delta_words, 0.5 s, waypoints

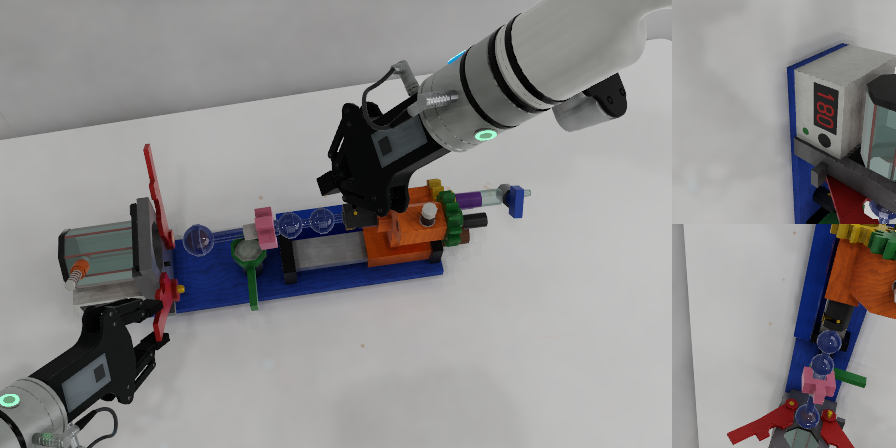R -3 529 308, -57 82 9, 31 31 -90, 0. L -170 655 230, 40 61 68, -10 -71 70, 26. Camera 785, 0 89 46, 100 0 0

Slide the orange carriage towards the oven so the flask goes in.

R right 169 down 81 away 49 tipaway 10 cw 16 tipright 20 L left 12 up 17 near 20 tipaway 0 open 1
